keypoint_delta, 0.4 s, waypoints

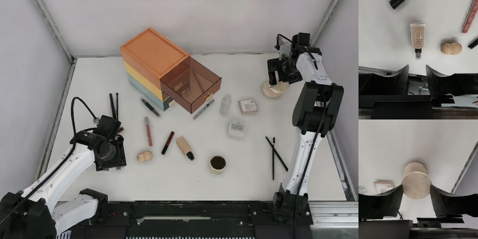R 397 874 691, -7 89 45, 99 -1 16, 74. L -258 878 333, -7 96 28, 98 1 20, 49. Camera 949, -3 86 51, 100 3 0

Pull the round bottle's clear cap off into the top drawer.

R492536519507501500495501497 L499545509506498506498500503
